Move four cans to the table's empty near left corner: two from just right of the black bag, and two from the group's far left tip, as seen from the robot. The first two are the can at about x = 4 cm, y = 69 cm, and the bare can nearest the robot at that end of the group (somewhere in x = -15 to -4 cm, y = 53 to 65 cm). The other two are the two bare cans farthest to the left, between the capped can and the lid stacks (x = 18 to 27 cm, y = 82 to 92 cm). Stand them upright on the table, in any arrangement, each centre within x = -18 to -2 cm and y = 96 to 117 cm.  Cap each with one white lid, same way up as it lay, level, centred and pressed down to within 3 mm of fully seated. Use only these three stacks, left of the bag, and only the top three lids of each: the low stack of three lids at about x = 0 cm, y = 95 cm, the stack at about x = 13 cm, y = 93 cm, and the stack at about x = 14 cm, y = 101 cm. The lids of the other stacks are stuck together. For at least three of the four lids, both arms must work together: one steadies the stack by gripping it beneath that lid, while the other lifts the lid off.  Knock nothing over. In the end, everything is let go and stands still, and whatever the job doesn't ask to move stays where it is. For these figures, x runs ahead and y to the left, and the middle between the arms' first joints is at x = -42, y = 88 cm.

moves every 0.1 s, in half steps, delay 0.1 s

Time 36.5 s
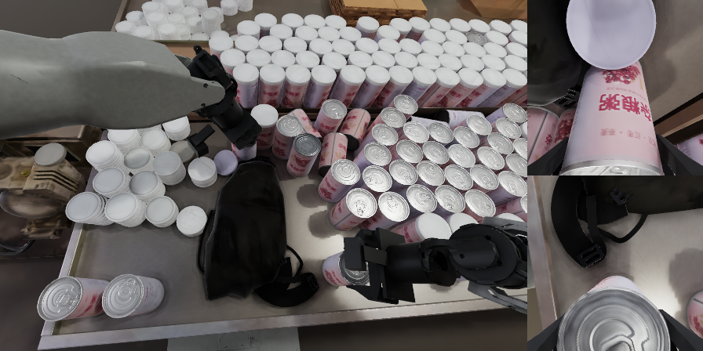C563 R547617261457590504511501599065e646510206 L496617337527594522438500579064e395532268

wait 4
R500488500 L502494502
R500478500 L504486504
R500470502 L506480504
R500466504 L506480504
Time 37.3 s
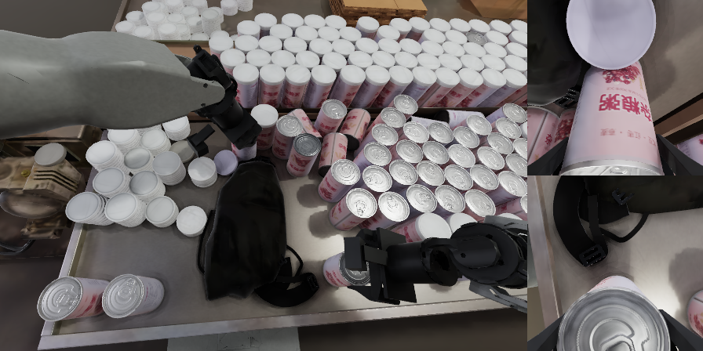C563 R547616261457590503511502599065e646510205 L496617337527594522438500578064e395532268

R502462506 L506476502
R500456504 L506470504
R496450502 L508464504
R498446504 L508462506
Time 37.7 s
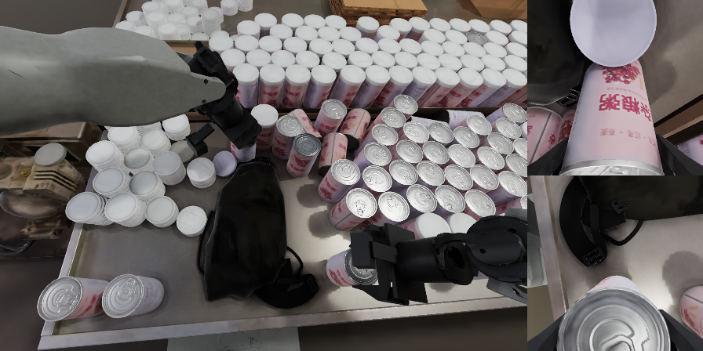C563 R547609261457590503511502599065e647507204 L496615336526594520438501579064e394531268

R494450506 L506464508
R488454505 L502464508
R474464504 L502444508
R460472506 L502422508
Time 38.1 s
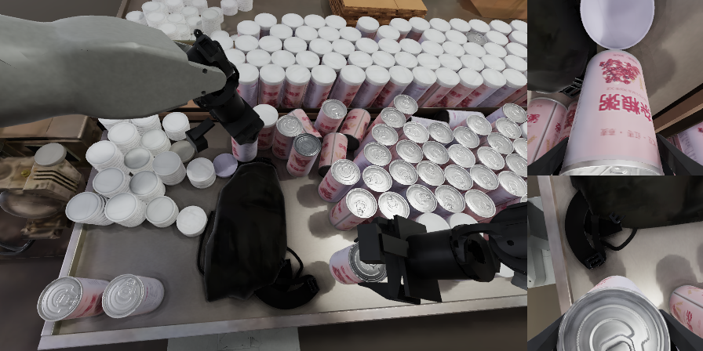C563 R545601262457590504512501599065e647504203 L496611336526594519438501579064e393529269

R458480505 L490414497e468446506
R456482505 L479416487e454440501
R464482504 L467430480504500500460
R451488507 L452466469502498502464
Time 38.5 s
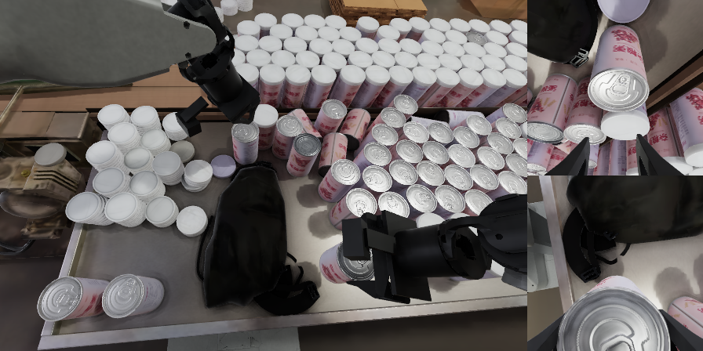C563 R539598262458591503512502599065e646507206 L495594334529593522438501579027e388521269

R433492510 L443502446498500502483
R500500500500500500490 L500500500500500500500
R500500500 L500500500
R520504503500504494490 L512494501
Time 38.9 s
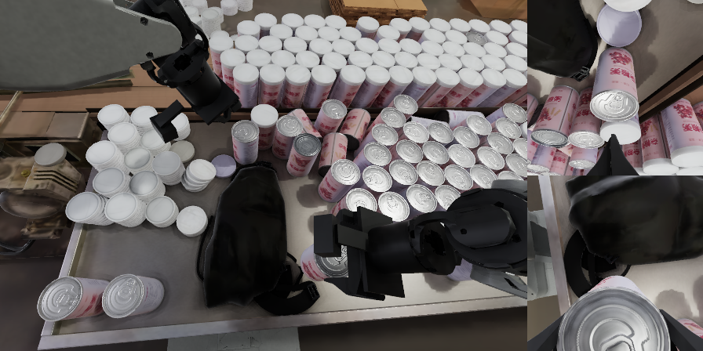C563 R532597262457590503511502599065e644511211 L488594330526594522437499578000e380519266

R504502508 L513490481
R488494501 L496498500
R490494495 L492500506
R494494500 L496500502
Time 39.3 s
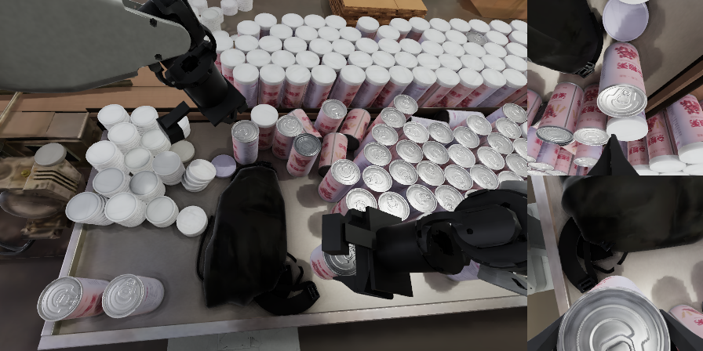C563 R535598263460591504513501599065e645510210 L490593328528594521439501579000e382520266

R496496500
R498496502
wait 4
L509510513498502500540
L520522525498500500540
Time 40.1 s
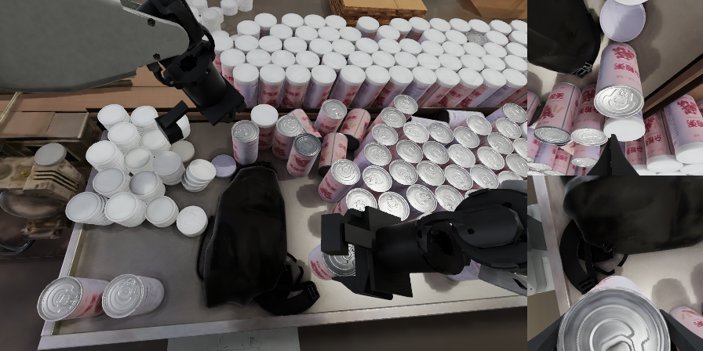C563 R534597263459591504513501599065e645510210 L490593329528594522438500579004e382520267

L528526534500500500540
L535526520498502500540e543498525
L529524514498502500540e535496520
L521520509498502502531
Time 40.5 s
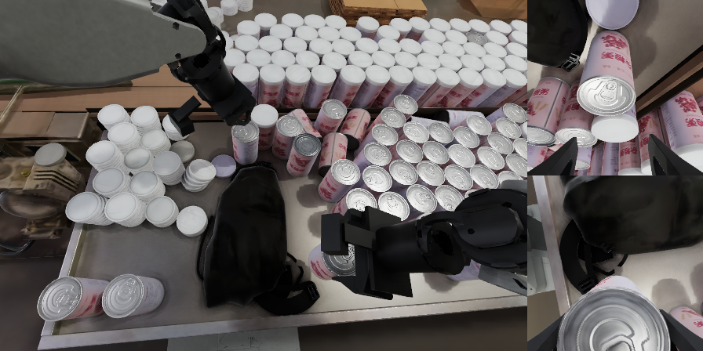C563 R534597263459591504513501599065e645510210 L493598335527594522438500578063e387520269

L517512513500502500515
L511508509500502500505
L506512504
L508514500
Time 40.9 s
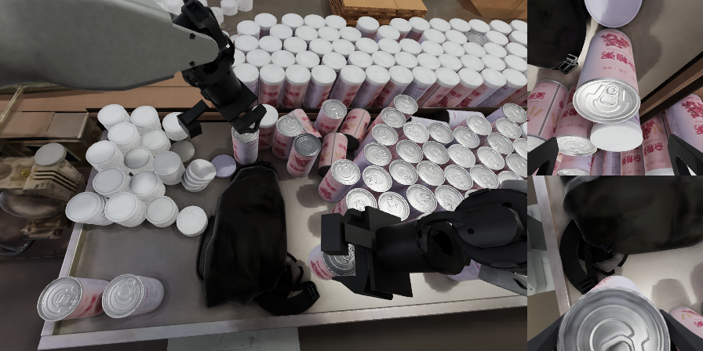C563 R534597263459591504513501599065e645510210 L495601337527594521438500579086e391520271

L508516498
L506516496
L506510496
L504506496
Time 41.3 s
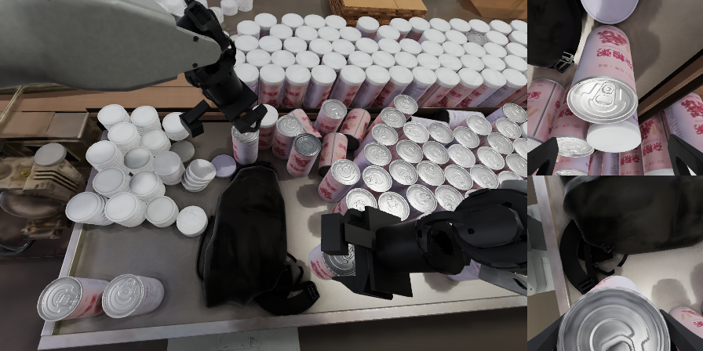C563 R534597263459591504513501599065e645510210 L495602338527594522438499579086e392521272

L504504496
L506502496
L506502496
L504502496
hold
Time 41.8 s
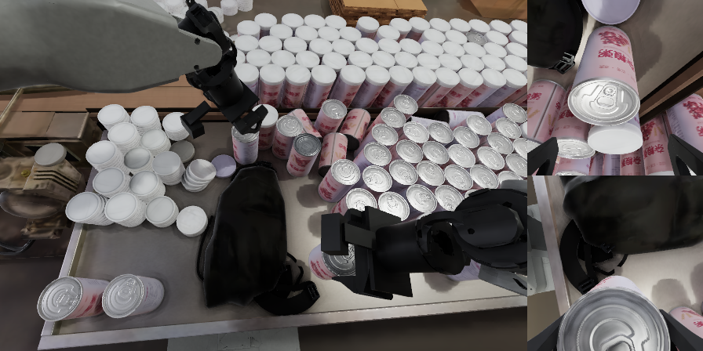C563 R534597263459591504513501599065e645510210 L496602338527594522438500579086e392521272

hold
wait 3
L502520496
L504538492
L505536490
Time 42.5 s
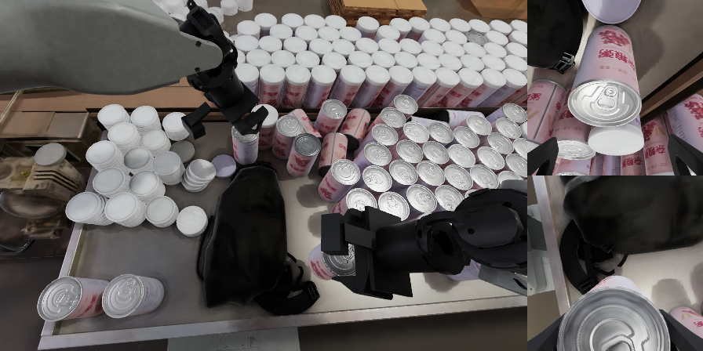C563 R534597263459591504513501599065e645510210 L496604338527594522438499579086e392522271

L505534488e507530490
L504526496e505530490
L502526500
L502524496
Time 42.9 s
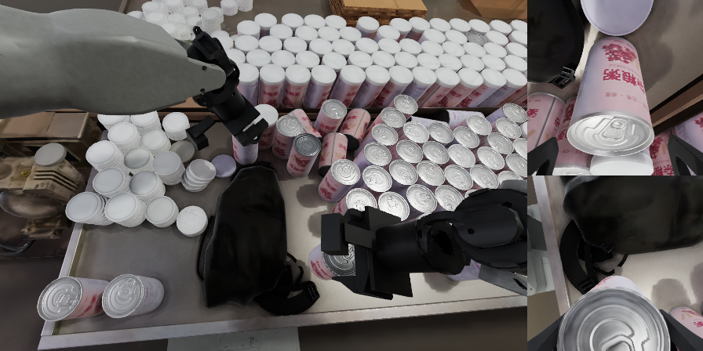C563 R534597263459591504513501599065e645510210 L497611337527594522438500579086e394527270

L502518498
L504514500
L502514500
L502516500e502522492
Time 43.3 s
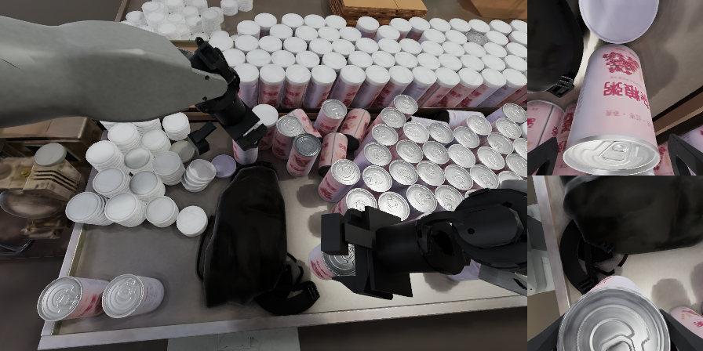C563 R534597263459591504513501599065e645510210 L497614336527594522438500579086e395529270

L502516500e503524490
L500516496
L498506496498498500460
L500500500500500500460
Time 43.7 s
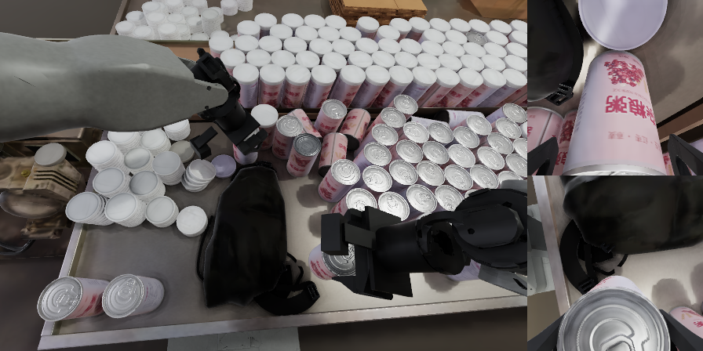C563 R534597263459591504513501599065e645510210 L497618336528594521438500579079e395532268

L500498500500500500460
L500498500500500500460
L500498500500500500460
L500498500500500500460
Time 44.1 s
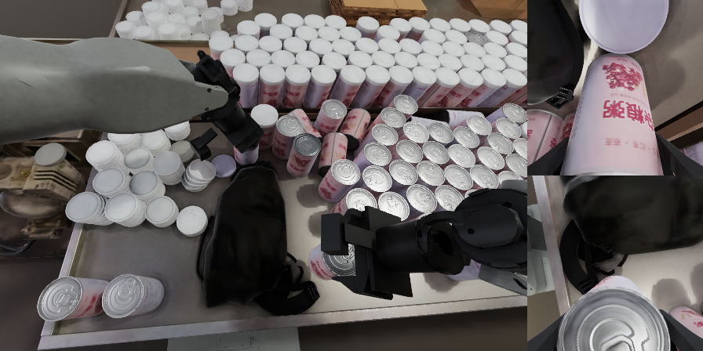C563 R534597263459591504513501599065e645510210 L497618336527594521438500579064e395533268

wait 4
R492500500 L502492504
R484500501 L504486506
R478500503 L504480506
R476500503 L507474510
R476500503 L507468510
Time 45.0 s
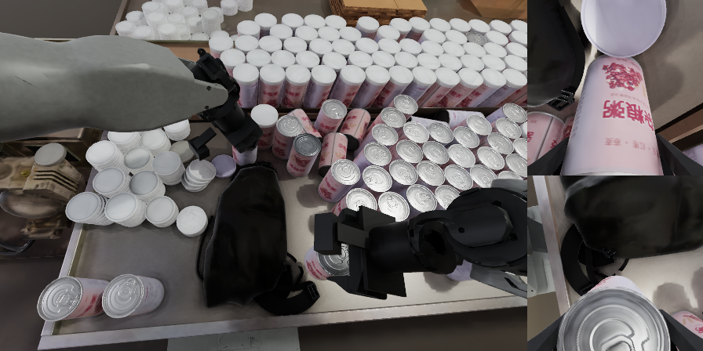C563 R532597263459591504513501599065e644512212 L496618335526595520438501579064e395532268

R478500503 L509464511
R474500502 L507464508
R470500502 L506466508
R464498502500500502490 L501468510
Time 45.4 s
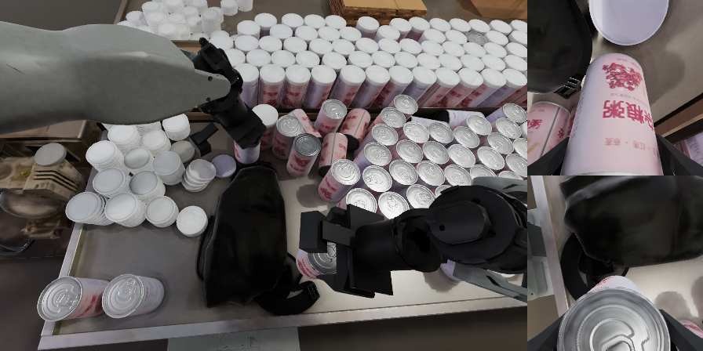C563 R528598264459591504513501599065e642515216 L498614335527594519439501579064e395531269

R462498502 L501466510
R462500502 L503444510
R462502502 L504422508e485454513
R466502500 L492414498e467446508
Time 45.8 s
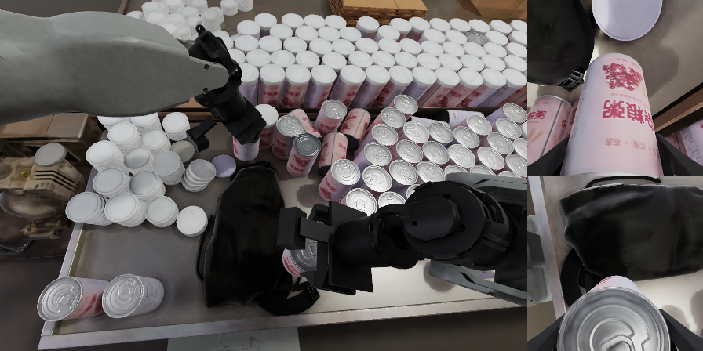C563 R521597265459591505513501599065e640519220 L497608334526595518439502579064e393528269

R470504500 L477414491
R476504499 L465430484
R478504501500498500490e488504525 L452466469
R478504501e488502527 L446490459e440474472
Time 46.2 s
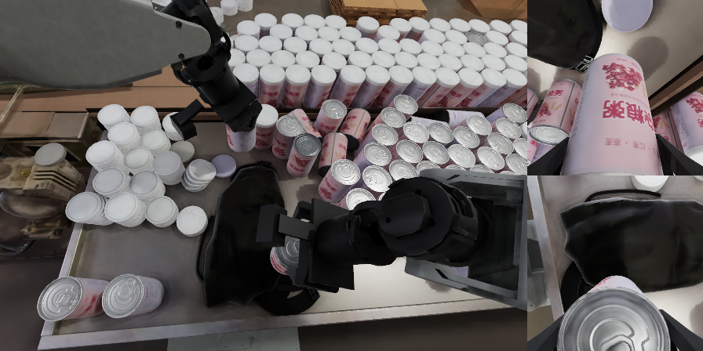C563 R515597265458591505513501599065e637523225 L493595331527594520439501579064e385521268

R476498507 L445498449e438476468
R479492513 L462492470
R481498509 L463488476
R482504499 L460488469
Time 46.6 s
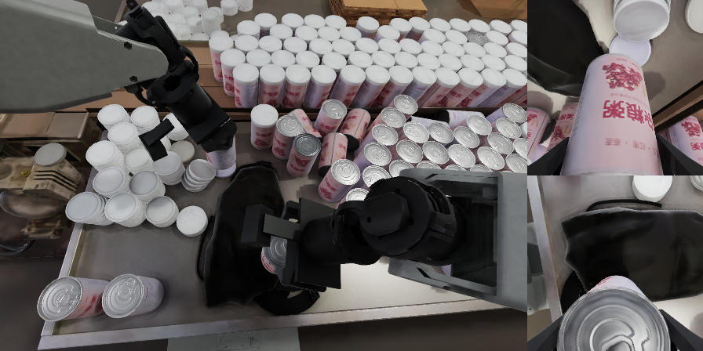C563 R512597266458591505512501599065e634524229 L483596321526595519439501579064e375518262

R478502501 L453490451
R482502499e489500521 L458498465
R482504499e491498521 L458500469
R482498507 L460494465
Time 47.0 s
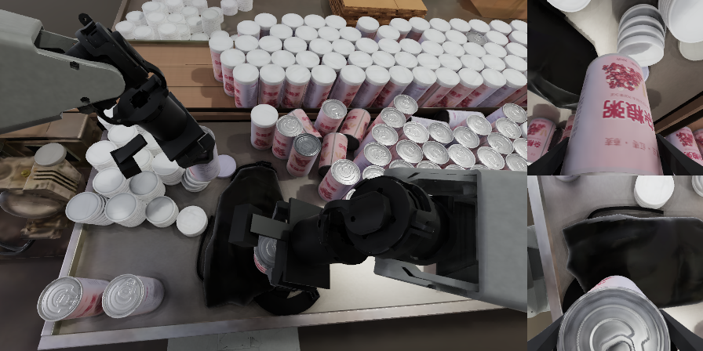C563 R508598265458591504512502599065e632525232 L475596313526595519439501579064e366517255

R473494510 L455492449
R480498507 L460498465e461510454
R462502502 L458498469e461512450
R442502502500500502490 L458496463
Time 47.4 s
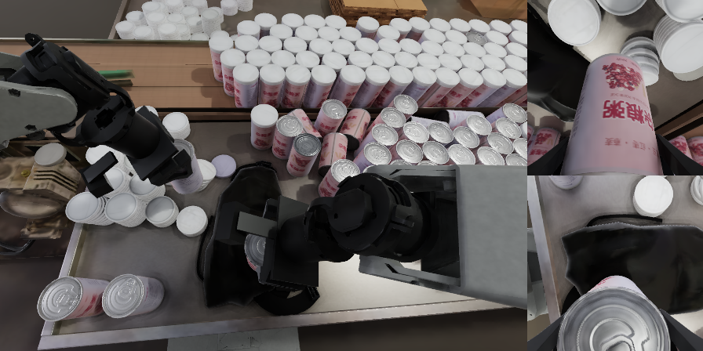C563 R504597266458591504512501599065e629527236 L466596305526594520438500579064e358516247

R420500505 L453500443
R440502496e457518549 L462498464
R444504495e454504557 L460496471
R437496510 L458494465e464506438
